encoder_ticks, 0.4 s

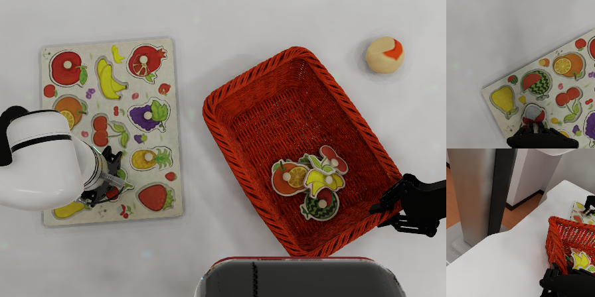R joints 15 76 -125 -72 -65 -73 40, 174 -174 80, -19 72 -67, 81 51 31, 14. L joints -40 -79 -27 -105 -52 68 39, 226 230 23, -2 0 -100, 90 -44 -2, 11. Camera 139 39 851, 17 2 -99, 1 -100 -2
2221,2909,622,1225,1312,1216,2506,14,1588,1154,1742,853,1453,2826,2494,11

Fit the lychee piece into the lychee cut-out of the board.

2221,2909,622,1225,1312,1216,2506,10,1589,1151,1744,858,1455,2824,2496,0
